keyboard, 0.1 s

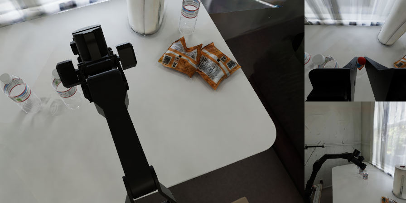R -147 579 399, -28 64 72, 93 0 37, 12. Camera 815, 1 91 43, 100 -1 0

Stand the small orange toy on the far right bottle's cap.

> a1 w1 x5
